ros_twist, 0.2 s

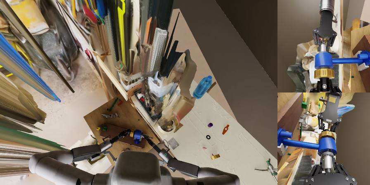R 291 -27 98, 65 75 13, -24 4 97, 24. L 318 87 99, 58 -81 -1, -1 0 -100, 24. Camera 37 12 1202, 47 2 -88, 5 -100 1

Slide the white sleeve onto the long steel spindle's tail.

right_twist: {linear: {x: 0.003, y: 0.016, z: 0.000}, angular: {x: 0.00, y: 0.00, z: 0.00}}
right_gripper: {position: 0.000}
left_twist: {linear: {x: 0.000, y: 0.000, z: 0.000}, angular: {x: 0.00, y: 0.00, z: 0.00}}
left_gripper: {position: 0.000}
